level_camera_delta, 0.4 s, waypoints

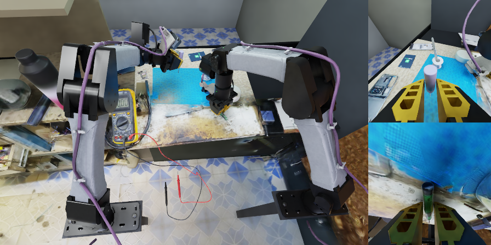R 165 573 398, 11 98 -17, 84 0 55, 15. L -4 471 581, 83 40 38, 42 -2 -91, 17. Camera 584, 3 86 51, 100 -3 0

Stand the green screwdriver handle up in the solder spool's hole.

R503451504496500497494 L500500500499500500495
